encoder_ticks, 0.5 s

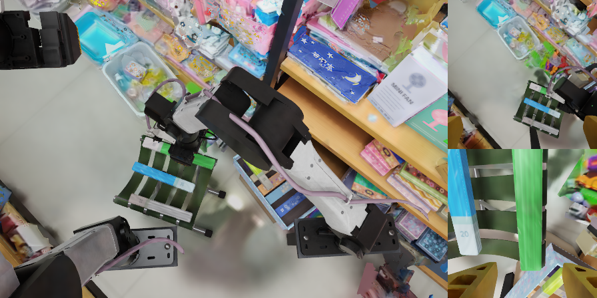R joints 52 145 85 -26 -2 -14, 256 109 -147, 0 8 -100, 91 -41 -3, 48. L joints 14 76 99 -83 7 12, 275 277 326, 52 1 -85, 0 -100 -1, 93. Camera -2 27 704, 28 -2 -96, -6 -100 0
2639,3696,3013,1747,2022,1892,48,2203,2911,3173,1108,2125,2185,93

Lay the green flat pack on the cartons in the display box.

2659,3768,3113,1717,2039,1890,48,2203,2911,3173,1108,2125,2185,94
